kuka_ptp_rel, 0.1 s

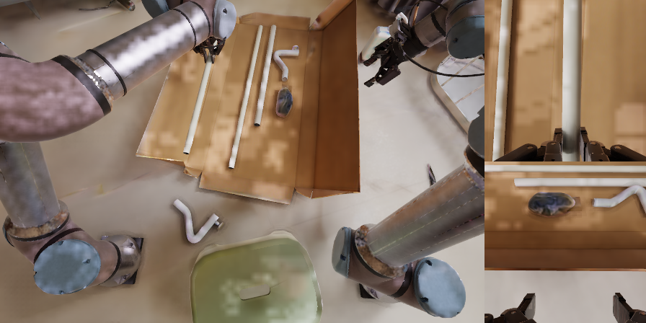R joints 70 -69 92 -107 -65 77, 637 -394 161, 5 42 -91, 99 -13 -1, 86. L joints 60 -53 66 -102 -90 -24, 701 164 158, 0 0 -100, 9 100 0, 21. Camera 76 1 756, 35 4 -94, 5 -100 -2

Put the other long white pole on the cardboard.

R: GRIP(86.7)
L: PTP_REL {A1 -0.32, A2 0.31, A3 -0.37, A4 0.08, A5 0.01, A6 -0.15}
L: GRIP(0.0)
